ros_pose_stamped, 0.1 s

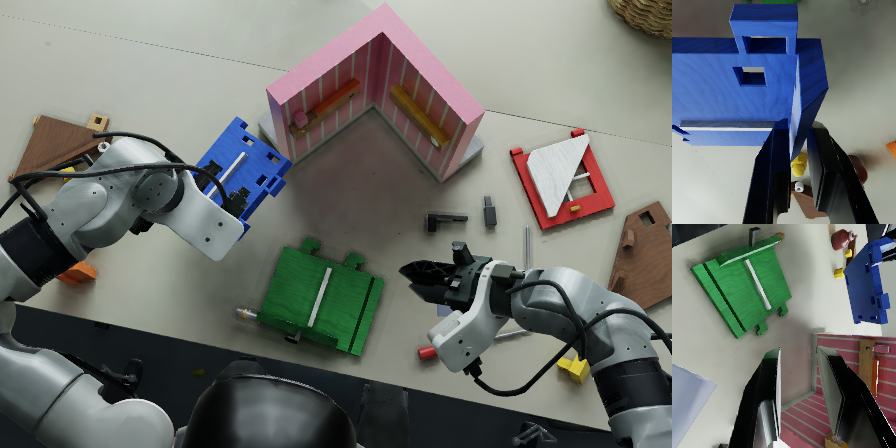R 234 -88 150, 8 77 -63, 43 54 72, 23. L 263 168 129, 8 -16 -98, -87 46 -15, 10. Camera 77 -32 936, 25 5 -97, 20 -98 0
right_pose: {position: {x: 0.2341, y: -0.0883, z: 0.1504}, orientation: {x: -0.214, y: -0.876, z: -0.427, w: 0.061}}
right_gripper: {position: 0.0227}
left_pose: {position: {x: 0.2631, y: 0.1681, z: 0.1294}, orientation: {x: 0.510, y: -0.856, z: 0.090, w: 0.004}}
left_gripper: {position: 0.0100}

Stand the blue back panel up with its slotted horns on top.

right_pose: {position: {x: 0.2341, y: -0.0883, z: 0.1505}, orientation: {x: -0.214, y: -0.876, z: -0.427, w: 0.061}}
right_gripper: {position: 0.0240}
left_pose: {position: {x: 0.2424, y: 0.1333, z: 0.1413}, orientation: {x: 0.506, y: -0.857, z: 0.082, w: 0.051}}
left_gripper: {position: 0.0000}
